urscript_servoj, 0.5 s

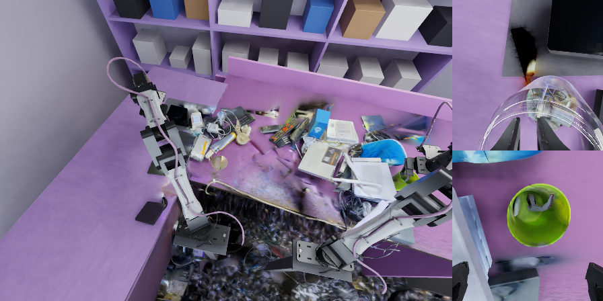R joints -44 122 115 -70 0 -40, 334 -551 132, 16 -16 -98, -8 -99 14, 88. L joints 36 125 117 -58 0 32, 421 538 137, 33 24 -91, 12 -97 -22, 12. Camera -121 114 831, 52 10 -85, 18 -98 0
servoj([-0.7660, 2.1318, 2.0094, -1.2288, 0.0031, -0.6937]) # right
rq_move(3) # right
servoj([0.6305, 2.1841, 2.0504, -1.0183, -0.0035, 0.5503]) # left
rq_move(220) # left

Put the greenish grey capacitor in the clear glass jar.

rq_move(0) # right
servoj([0.6287, 2.1053, 2.1732, -1.2228, -0.0050, 0.5490]) # left
rq_move(146) # left
